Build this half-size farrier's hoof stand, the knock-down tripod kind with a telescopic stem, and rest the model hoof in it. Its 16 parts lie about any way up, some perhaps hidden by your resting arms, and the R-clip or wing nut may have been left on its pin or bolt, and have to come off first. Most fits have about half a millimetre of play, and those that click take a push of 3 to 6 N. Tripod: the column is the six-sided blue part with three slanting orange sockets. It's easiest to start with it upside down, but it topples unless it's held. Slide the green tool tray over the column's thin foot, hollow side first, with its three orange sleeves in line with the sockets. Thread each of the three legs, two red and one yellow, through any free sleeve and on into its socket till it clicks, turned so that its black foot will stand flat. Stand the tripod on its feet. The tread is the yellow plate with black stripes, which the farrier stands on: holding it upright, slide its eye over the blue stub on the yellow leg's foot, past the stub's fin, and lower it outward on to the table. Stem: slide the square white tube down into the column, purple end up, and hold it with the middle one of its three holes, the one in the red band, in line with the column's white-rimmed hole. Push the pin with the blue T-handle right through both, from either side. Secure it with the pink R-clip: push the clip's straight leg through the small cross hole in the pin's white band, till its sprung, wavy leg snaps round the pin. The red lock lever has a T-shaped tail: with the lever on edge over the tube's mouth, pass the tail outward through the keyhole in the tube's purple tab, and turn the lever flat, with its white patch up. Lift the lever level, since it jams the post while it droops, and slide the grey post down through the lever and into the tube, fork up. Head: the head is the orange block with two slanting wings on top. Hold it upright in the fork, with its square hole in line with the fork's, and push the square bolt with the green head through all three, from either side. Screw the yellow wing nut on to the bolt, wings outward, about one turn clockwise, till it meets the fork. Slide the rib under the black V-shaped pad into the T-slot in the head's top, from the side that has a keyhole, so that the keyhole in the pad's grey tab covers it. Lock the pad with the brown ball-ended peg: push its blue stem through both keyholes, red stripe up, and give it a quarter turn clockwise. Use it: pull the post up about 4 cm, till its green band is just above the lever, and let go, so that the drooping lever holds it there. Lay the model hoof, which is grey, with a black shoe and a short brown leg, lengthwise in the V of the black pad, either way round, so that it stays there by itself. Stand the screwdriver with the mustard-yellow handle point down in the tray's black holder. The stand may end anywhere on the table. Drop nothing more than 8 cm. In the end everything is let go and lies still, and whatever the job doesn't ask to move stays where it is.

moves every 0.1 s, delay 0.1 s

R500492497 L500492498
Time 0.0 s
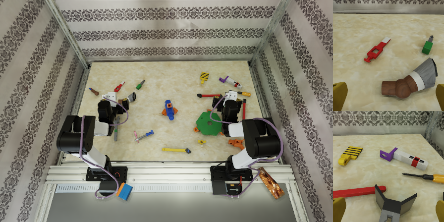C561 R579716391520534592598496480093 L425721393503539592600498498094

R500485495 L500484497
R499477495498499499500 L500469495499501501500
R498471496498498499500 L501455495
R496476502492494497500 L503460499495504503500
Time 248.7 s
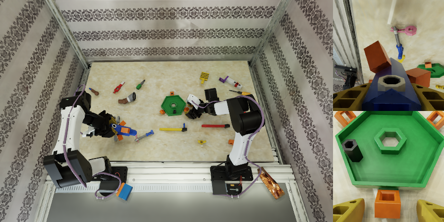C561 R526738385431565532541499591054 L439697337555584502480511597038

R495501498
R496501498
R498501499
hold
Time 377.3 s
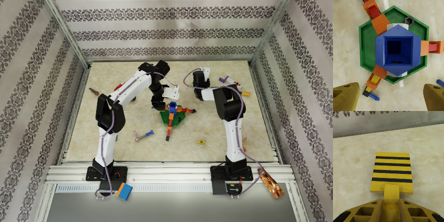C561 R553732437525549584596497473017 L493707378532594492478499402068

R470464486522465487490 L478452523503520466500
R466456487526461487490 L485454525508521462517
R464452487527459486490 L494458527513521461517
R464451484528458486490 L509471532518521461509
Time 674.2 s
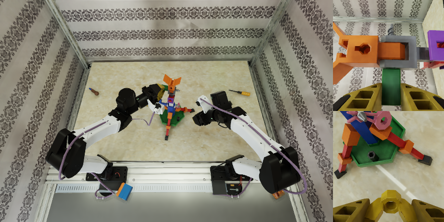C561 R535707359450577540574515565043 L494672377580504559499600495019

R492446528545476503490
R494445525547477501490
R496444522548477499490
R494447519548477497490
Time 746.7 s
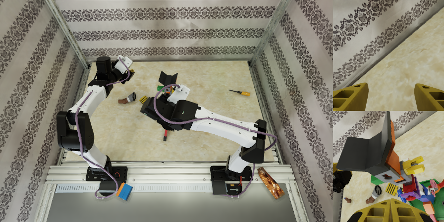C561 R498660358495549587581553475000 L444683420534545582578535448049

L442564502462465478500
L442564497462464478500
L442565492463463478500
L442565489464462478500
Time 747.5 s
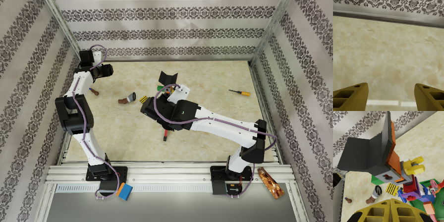C561 R498660358495549587581553475000 L408700428507571570598483507049

L446563466468459479500
L448563462468459479500
L454561458470461480500
L460557457471463482500
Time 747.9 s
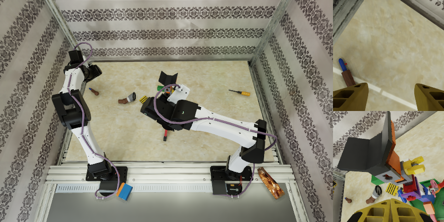C561 R498660358495549587581553475000 L390708426498581558584470546049

L473551459474471485500
L484545463477478488500
L495539467480486491500
L501536470482491493500
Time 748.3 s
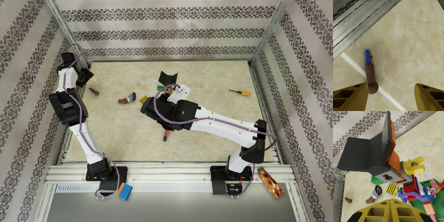C561 R498660358495549587581553475000 L380713423494587549565467568049

L502534473483494494500
L502534474484496495500
L502533474484497496500
L502534474484497496500
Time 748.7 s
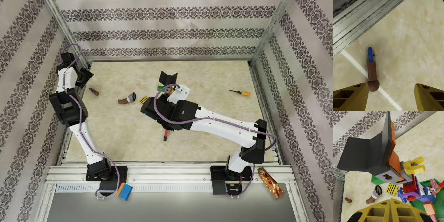C561 R498660358495549587581553475000 L380714422494588547562466571049

L502531475485497496500
L502524479488498496500
L503514483492499497500
L503507489495500498500
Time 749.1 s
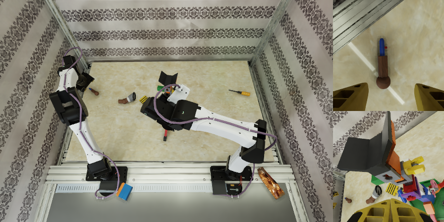C561 R498660358495549587581553475000 L380720418495592538559472575049

L503504493497500499500
L503503496
L502502498
hold
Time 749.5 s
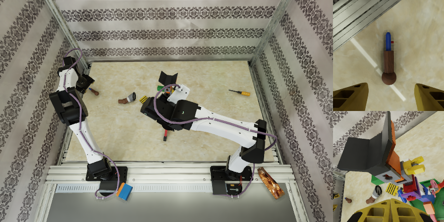C561 R498660358495549587581553475000 L380722415496594535559474577049

hold
L501498501
L501498501
L501498501
L500497502
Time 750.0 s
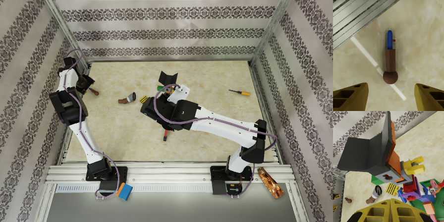C561 R498660358495549587581553475000 L380723415496594534559475577049

L500497502
L500497502
L500497502
L500505505500500501500
L499512507499499501500
L498513507
L496517509499498501500
L496517511
L496515513500499501500
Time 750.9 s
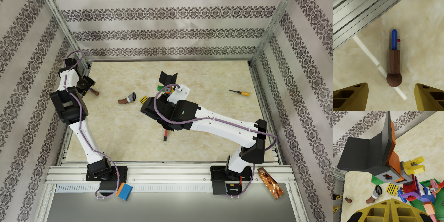C561 R498660358495549587581553475000 L380726414496595531557477579049

L496511515
L496508516
L497507515502499502500
L497506515503499502500
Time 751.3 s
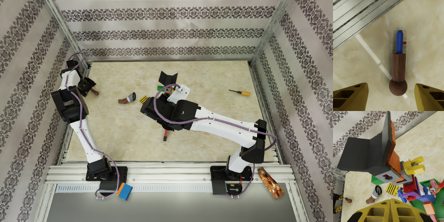C561 R498660358495549587581553475000 L379730415496596529556479580049

L497507515503499502500
L498505514503500502500
L498503513503500502500
L499502513503501502500
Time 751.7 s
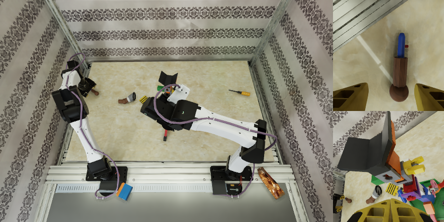C561 R498660358495549587581553475000 L379732415495596528556479580049

L499501513503501502500
L499501512503501502500
L499501512503501502500
L499501510503501501500
L499500507
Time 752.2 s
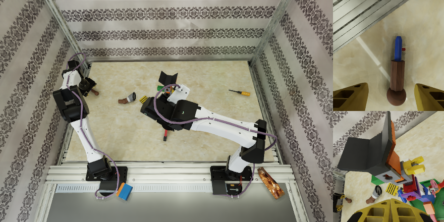C561 R498660358495549587581553475000 L379732417494595529556479580049

L499499504
L499499502
hold
hold
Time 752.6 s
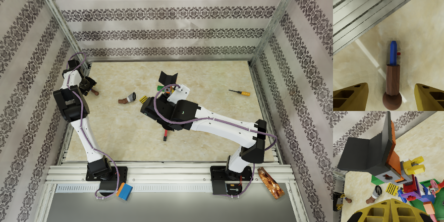C561 R498660358495549587581553475000 L378732419494595531556478579049

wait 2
L501502500
L500503501
L500508502
L500510503
L501509503
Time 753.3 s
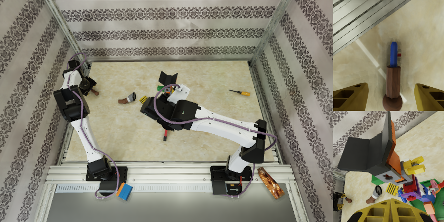C561 R498659358495549587581553475000 L378734419494595531556478580049

L501508504
L501508504
L501508504
L502507504
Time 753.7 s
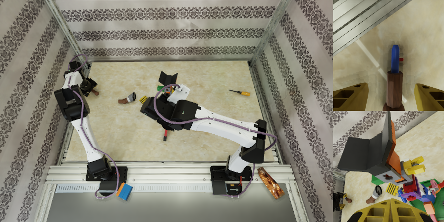C561 R498659358495549587581553475000 L378737420494595531556478580049

L502505504
L502504504
L502502503
L502501502
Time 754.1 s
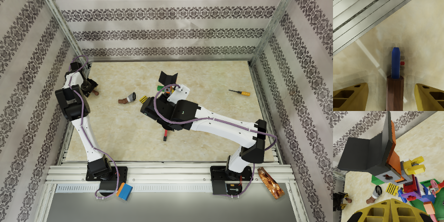C561 R498659358495549587581553475000 L378739420494595531556478580049

L502500502
L502500502
L502500501
L502500501
L502500501
hold
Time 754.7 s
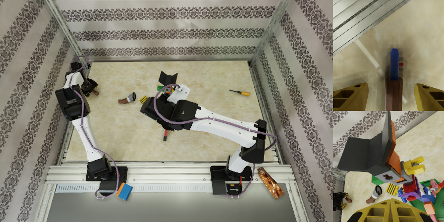C561 R498659358495549587581553475000 L378739421494595531557478579049

hold
hold
hold
L500500500500500500460
L500500500500500500460
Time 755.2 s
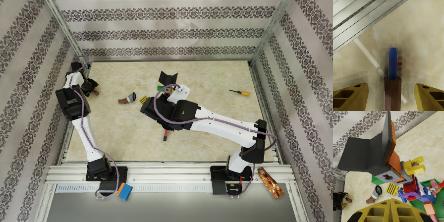C561 R498659358495549587581553475000 L378739421494595531557478579040

L500500500500500500470
L500500500500500500484
L500500500500500500484
L500500500500500500484
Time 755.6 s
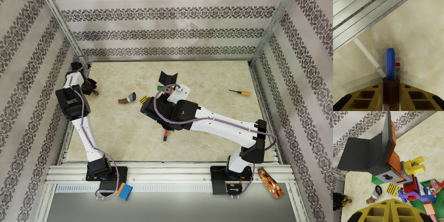C561 R498659358495549587581553475000 L378739421494595531557478579017

L500492500
L500485499
L500478499
L502475495
L503480493497500499490
L503485491497500499490
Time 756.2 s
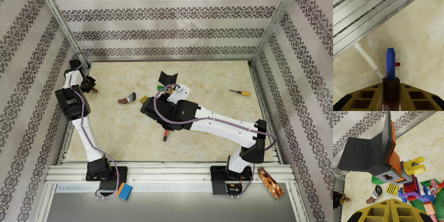C561 R498659358495549587581553475000 L378735423493594533557476579017

L503489491497500499490
L503492490497500499490
L503491491
L503491492
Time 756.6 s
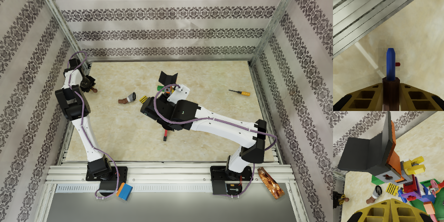C561 R498659358495549587581553475000 L378734423494594532557477579017

L502490494
L501490496
L500489499
L500489501
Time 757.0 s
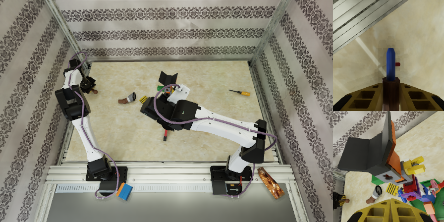C561 R498659358495549587581553475000 L379734421495596529556479580017

L499489502
L499491502
L499495502
hold
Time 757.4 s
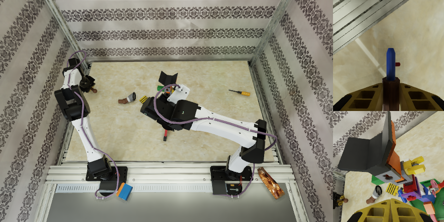C561 R498659358495549587581553475000 L379731421494595531557478579017

L500502501
L500502500
L500502500
L500502500
L500502500
L499502500
L499502500
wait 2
R502495499501499501500 L505499501501500498490
R503489498502497502500 L511495502503501497490
R508473494504494503500 L527485504507501492490
R515458490505492504500 L542475506511502487490
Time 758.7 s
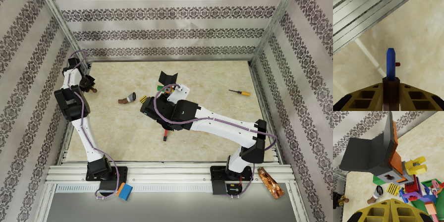C561 R497659358494549587580554476000 L379731421495595531556477579017

R524441485507489506500 L559462510516503481490
R530430483509487507500 L568455515521504478490
R533430483510486508500 L573453516522504475490
R532434484509485508500 L575454516522504474490
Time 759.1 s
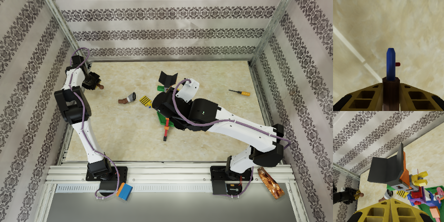C561 R504642354483541590578561487000 L395721421509590542554460574017

R520452495504486509500 L574455517522505473490
R507467506499486510500 L574455516522505472490
R490489525491486513500 L573453516523505472490
R477503537485484517500 L573450516523505472490
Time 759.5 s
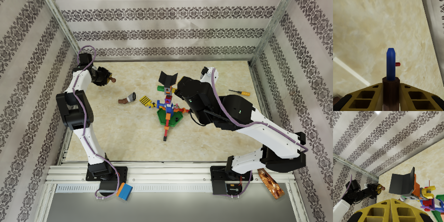C561 R513626353470534589570571496000 L417708424529577557545436563017

R471507545481482522500 L573446517524505472490
R467509547479480525500 L572444518525505472490
R474504546479479529500 L572443517525505472490
R482496545481479533500 L570441516525505472490
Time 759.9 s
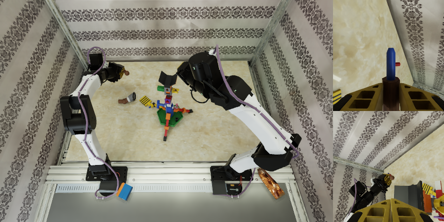C561 R511630372459544580558580485000 L440696427547556568529417548017

R494488542483479535500 L569439514526505473490
R502483541485479536500 L569436512526505473490
R509481537488478535500 L568434511527505473490
R513480535490478534500 L566435511527504473490
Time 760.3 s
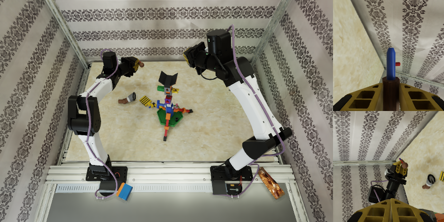C561 R517632391441544568534590472000 L463682430561529574509405530017

R506488533495479530540 L557445512524503475490
R497494534499481526540 L550457515521501477490
R480508533504484521540 L534469515516499481490
R467523535506487518523 L521474512514498485490
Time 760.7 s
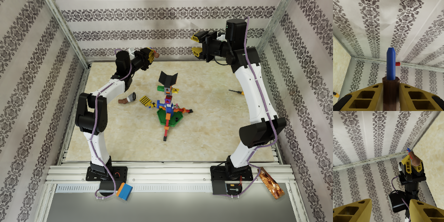C561 R524632405426531560512594467043 L483667431569500572489401511017

R462535535507490515515 L508480509511498490490
R460536533509492515500 L501486509509497493490
R462533525511494515500 L499493509506498496490
R465529518513495516500 L499499508504498497490
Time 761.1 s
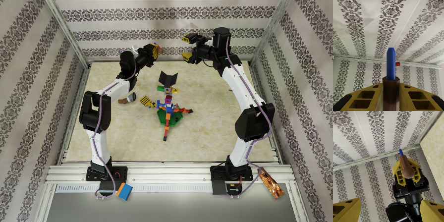C561 R514647417420522555503594467062 L487662432568490572480402505017

R471523511513496515500 L500501508504499498490
R476519507513497514500 L500502508504499498490
R484510503511498511500 L500502506503499498490
R490503501509499509500 L499500503503499499490
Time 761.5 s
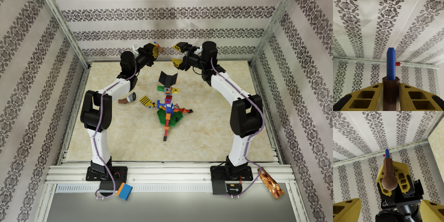C561 R505660420416510553493596472062 L487662433568488572479402503017

R496497500508499506500 L499496501
R498497500506499504500 L499495500
R499502500504499503500 L500498500
R499506500
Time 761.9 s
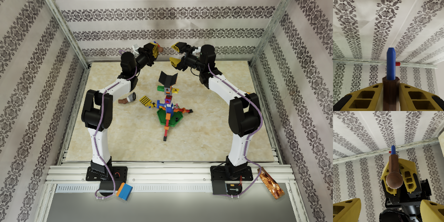C561 R503658420416501554488597479062 L487661434567485573478403500017

R499509499
R499511499 L500502501
R499510500 L500502501
R499506500 L500502500
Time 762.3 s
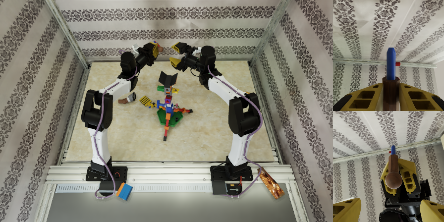C561 R503659420416500554487597480062 L487661434567484572477403500017

L500503500
R500498498 L500503500
R500498498 L500503500
L500503500
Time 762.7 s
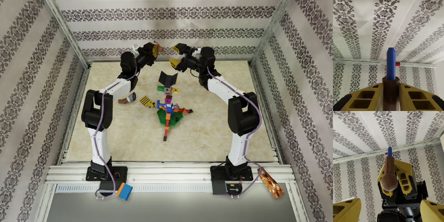C561 R503660421416499554486597480062 L487661434567484572477403500017

L500503500
L497507496497500502490
L495511492495501504490
L487522479490502510490
L481532465485504516490
R497494501499500499500 L472535449482506521490
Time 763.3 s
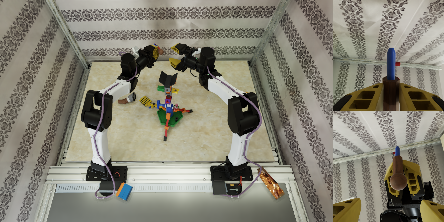C561 R503660421416499554486597480062 L486667432567492573482402506017

R495489504 L467529440482508524490
R487474508499501497500 L466532434481509525490
R480458513499502496500 L468542432478511526490
R475447511499504494500 L469555430474511527490
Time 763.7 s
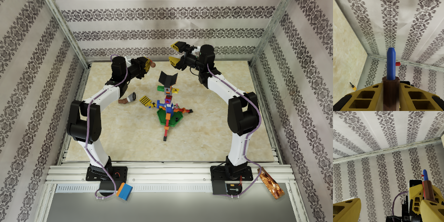C561 R501655422415499553486597480062 L475675418567519571504403523017

R475448509497506492500 L468563427471511528490
R480457503494507490500 L467565423470511528490
R484466499492508488500 L466562420470511527490
R488478490492508485500 L465558421471510526490
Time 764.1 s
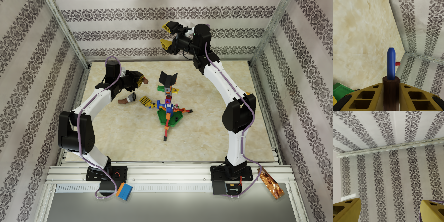C561 R492630422415497553487598485062 L466690402562552559531415543017

R490485484493508484500 L463556423472509526490
R485501476499507480500 L467547432476507522490
R480512472505505477500 L471539439479506519490
R472528469513502473500 L480525453485504512490
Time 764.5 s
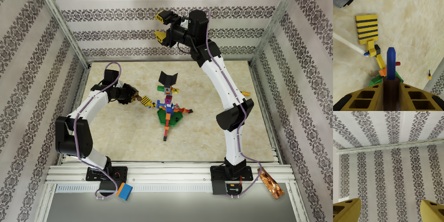C561 R486618414417504556496599487062 L457705386550577540553436556017

R471527463522500471500 L486514465490503508490
R474523457531498471500 L490506474493502504490
R478510451538496473500 L492503478495501502490
R484495447544494476500 L494501480495500501490
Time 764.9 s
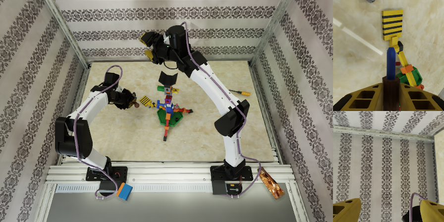C561 R472637402417523551526596499062 L454709381544583533559445559017

R487486447548493479500 L495501480495500501490
R491488447549493480500 L496501483496500500490
R493493448548493481500 L497502488497500500490
R497499448548492481500 L499503493
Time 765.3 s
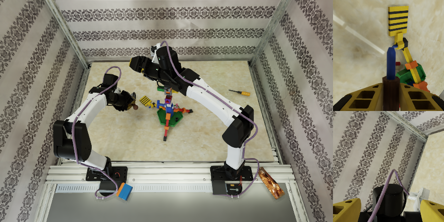C561 R463645383416527548547581536062 L452709377544584531560447560017

R500502448548492482500 L501502497
R505503449548492482500
R508503449548492484500
R511505455547493485482
